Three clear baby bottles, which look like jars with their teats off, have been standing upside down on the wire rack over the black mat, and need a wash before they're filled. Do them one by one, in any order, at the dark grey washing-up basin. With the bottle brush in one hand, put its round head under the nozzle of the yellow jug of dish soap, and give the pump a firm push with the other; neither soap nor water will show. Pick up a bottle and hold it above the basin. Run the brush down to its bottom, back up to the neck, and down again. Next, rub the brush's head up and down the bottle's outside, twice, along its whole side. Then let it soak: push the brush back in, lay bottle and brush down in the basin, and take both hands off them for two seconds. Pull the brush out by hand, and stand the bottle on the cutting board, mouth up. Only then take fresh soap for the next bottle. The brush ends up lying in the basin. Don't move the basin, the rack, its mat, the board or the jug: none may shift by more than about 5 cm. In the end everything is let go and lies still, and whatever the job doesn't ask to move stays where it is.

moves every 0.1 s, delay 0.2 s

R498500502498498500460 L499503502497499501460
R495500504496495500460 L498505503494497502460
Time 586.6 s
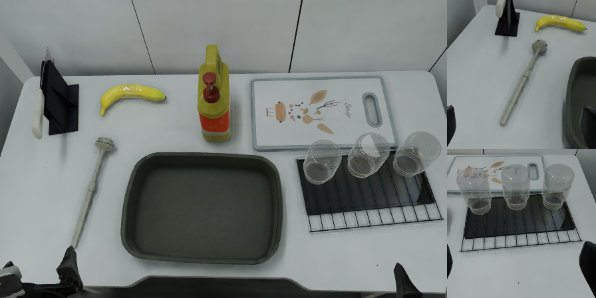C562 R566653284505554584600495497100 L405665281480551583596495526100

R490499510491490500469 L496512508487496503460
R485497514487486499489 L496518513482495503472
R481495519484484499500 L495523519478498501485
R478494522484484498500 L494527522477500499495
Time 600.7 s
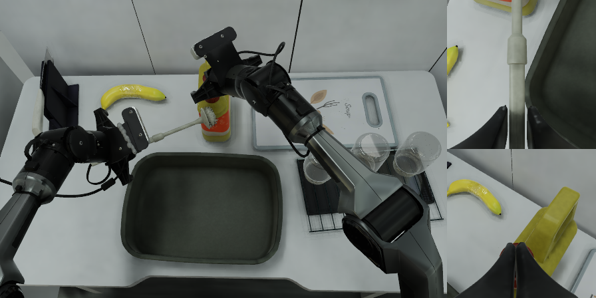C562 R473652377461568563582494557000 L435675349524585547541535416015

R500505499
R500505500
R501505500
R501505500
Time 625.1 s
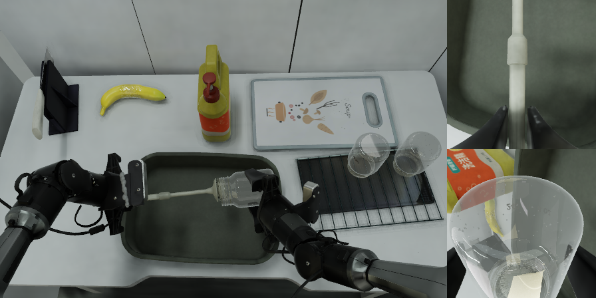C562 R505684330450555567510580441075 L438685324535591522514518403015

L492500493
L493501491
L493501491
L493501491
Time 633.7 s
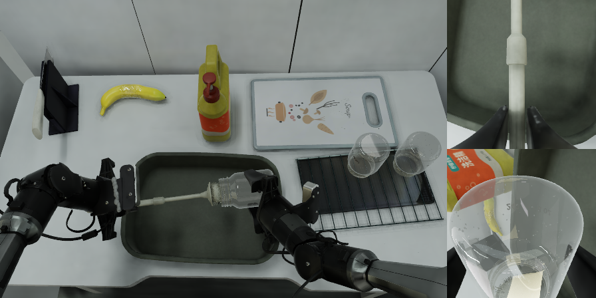C562 R505684330450556566511580441075 L436686322537591520514516402015

L498500504
L498500504
L499500503
L500500502
hold
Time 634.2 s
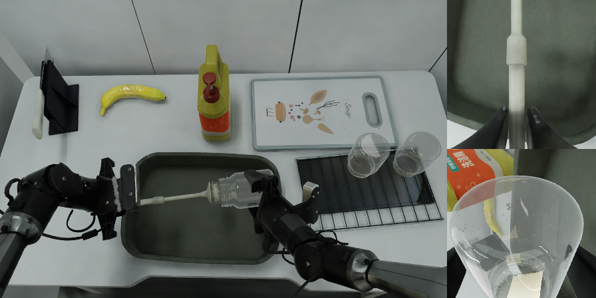C562 R505684330450556566511580441075 L436686322536591521515517403015

hold
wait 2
L502499502499500501490
L504499504499501502490
L507499505
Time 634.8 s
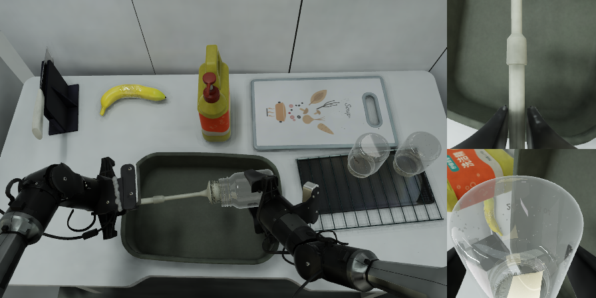C562 R505684330450556566511580441075 L436686322535591521515517403015

L509499505
L507500504
L507500504
L507500503
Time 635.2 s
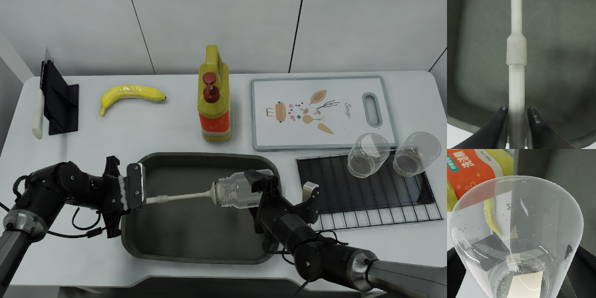C562 R505684330450556566511580441075 L439685323534592520513517402015

L507500503
L507500503
L506500503
L504500503
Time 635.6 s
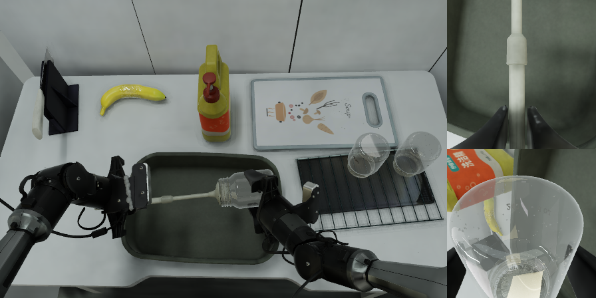C562 R505684330450556566511580441075 L441686323534592520513517402015

L502500504
L501500504
L500500504
L500500503
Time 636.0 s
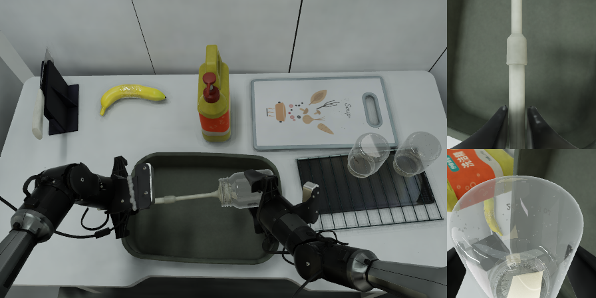C562 R505684330450556566511580441075 L442686323534592520514517402015

L500500503
L500500503
hold
hold
hold
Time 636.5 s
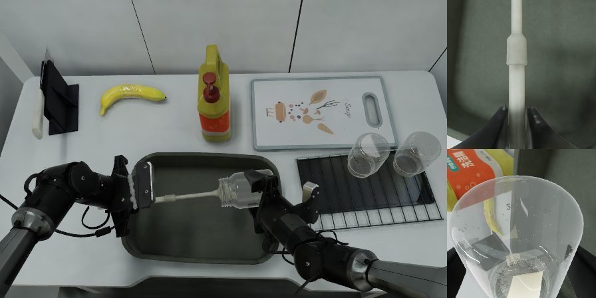C562 R505684330450556566511580441075 L442686323534592520514517402015

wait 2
L504500500
L508500501
L518500502
L526499503
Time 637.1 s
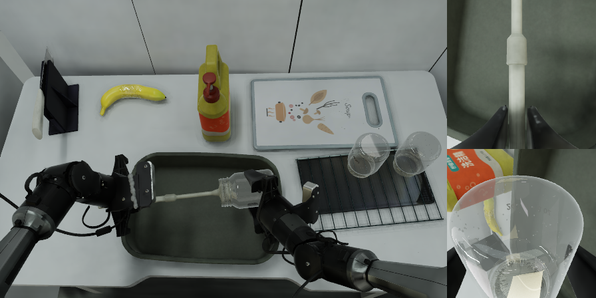C562 R505684330450556566511580441075 L443686323534592520513517402015

L532499504
L534499504
L534500505
L533500505
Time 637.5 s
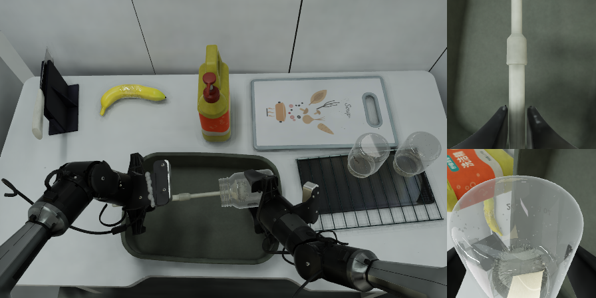C562 R505684330450556566511580441075 L452686324534592520512517402015

R499503500497499500490 L525503504
R499505501493499501490 L518506503500498499490
R497510502486498501490 L508513502498498498490
R496514502481497501490 L502517502497498498490
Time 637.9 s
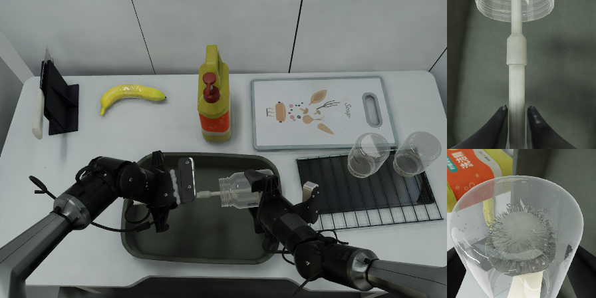C562 R505684330450557565511579440075 L461686325533592520513517402015

R495518501478497500490 L498522501497498497490
R495522500476496499490 L496525499496498497490
R495525499474496497490 L496526499496498497490
R496525499474496496490 L496525498496498497490
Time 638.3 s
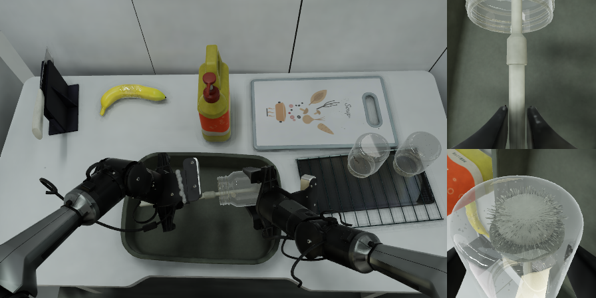C562 R504689332447568550510564424075 L462693326535592518515514402015

R497525499474496494490 L496525498495498497490
R498525498474496493490 L496524498495498496490
R498525498474496492490 L496524498495498496490
R498524497474495491490 L496524498495498496490
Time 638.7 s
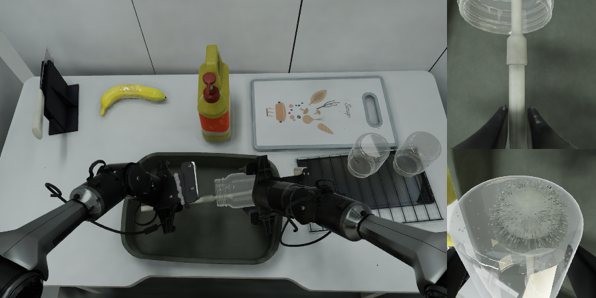C562 R502697334448581528515540410075 L461701327538592514517508402015

R498525497475495490490 L496524498495498496490
R499525496476495490490 L497525497495498496490
R500524495482496492490 L498524496495498497490
R501522495487497494490 L498523495495498497490
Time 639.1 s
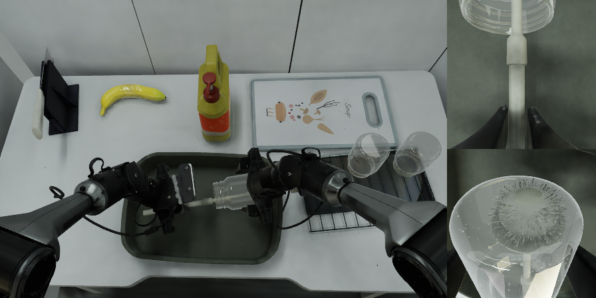C562 R500705335454589503523515404075 L460708327541590511519503402015

R501519495493499496490 L498519494496498497490
R501516495496500497490 L499516494497499497490
R501511496497500498524 L499510494498499498524
R501508496498500499524 L499505494498499499524
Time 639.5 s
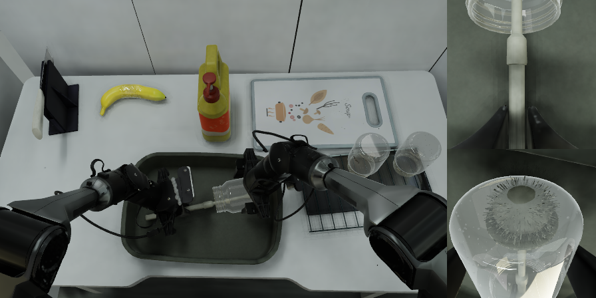C562 R500710335458591494525505403075 L460715327544589509521499402015

R501506496498500499519 L498503494498499500519
R501506496 L498502494
R503502496 L497499494
R505497496 L495496493
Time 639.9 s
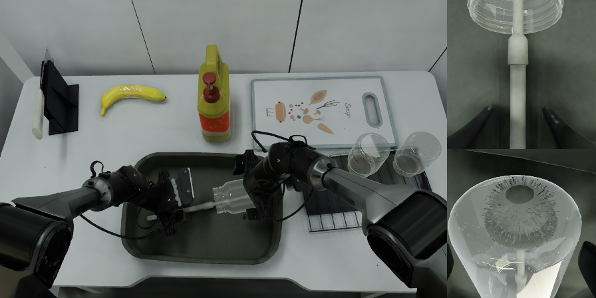C562 R500710335458591494525505403098 L460715327544589509521500402037

R509487496499498498500 L491486493
R512476497501495498500 L488477492
R511475498505489497500 L487471491
R508480498508485496500 L487471491
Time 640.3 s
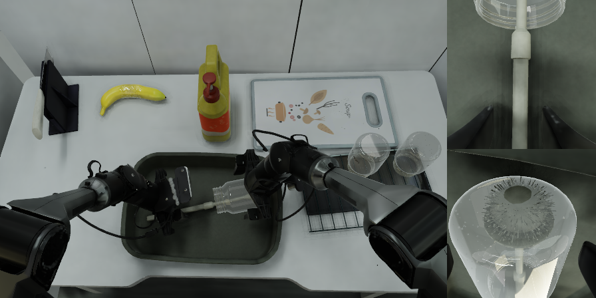C562 R502708334459591493526504404098 L457713327543590510523500403037

R505489497506487496500 L492478494
R503493497507485495500 L495483495
R502493496508483494500 L496486496
R500492495510480494500 L497489497
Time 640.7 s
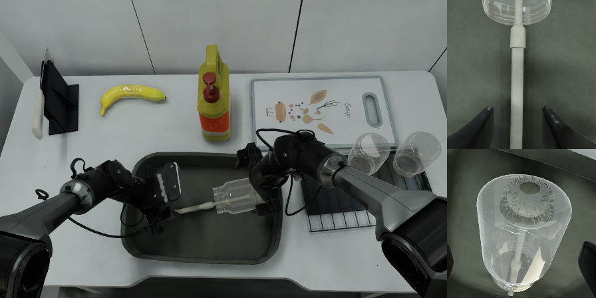C562 R503702336463593495538510408098 L454706326543590509523499403037

R500491495511478493500 L499492498
R500491496511478493500 L500495498
R499492496511478493500 L500496498
R499493496510478493500 L500496498
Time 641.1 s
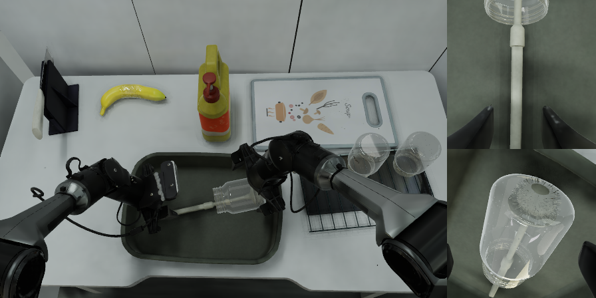C562 R501698337470595499558517420098 L453705326543590508522498403037

R499493496510477492500 L500496498
R500493496510477492500 L501496498
R500492497511478492500 L501497499
R500492497511478492500
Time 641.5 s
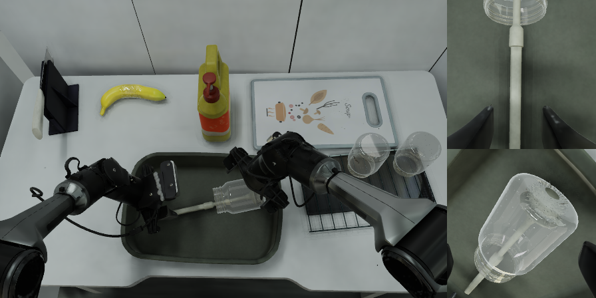C562 R499696337477597503576520438098 L453704325544589508522498402037

R499492497511478491500
R499493497510478491500
R499493497510478491500
R500492497510478491500
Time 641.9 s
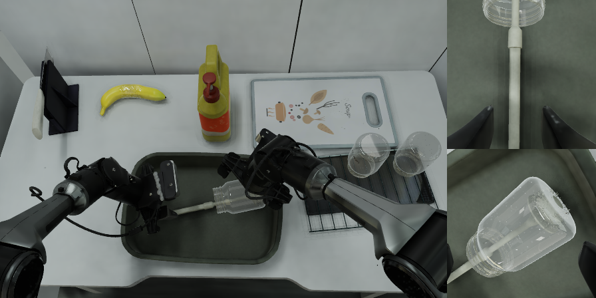C562 R497693336484598509589518459098 L453703325544589508522498402037

R500492498510478491500
R500493498508483492500
R500494498506487494500
R500496498507471491500
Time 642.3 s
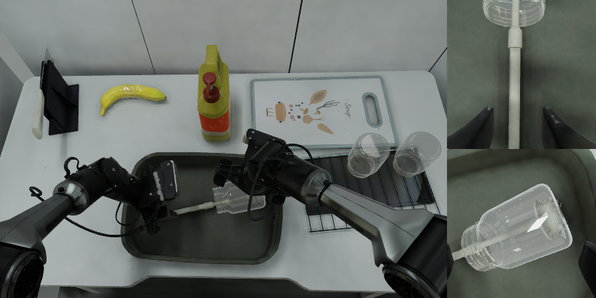C562 R495691335490598515597513481098 L453703325544589508522498402037

R500497498509453487500
R500497498510439484500
R500498498511434483500
R500498498511433483500
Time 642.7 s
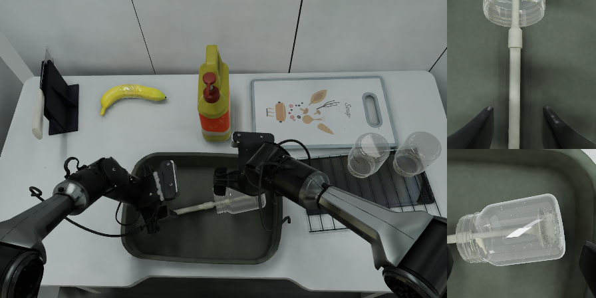C562 R492690333493598519598503522098 L453703325544589508522498402037

R500499498511433483500
R500499498511433483500
R500499498511433483500
R500499498511433483500
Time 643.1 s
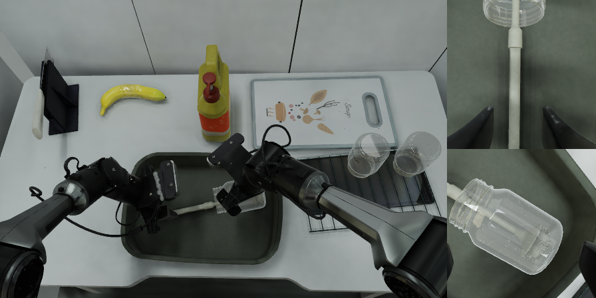C562 R490691327493597525557483581098 L453703325544589508522498402037

R501498498511433484500
R501498498508454489500
R501499499504475494500
R500499498501492498500
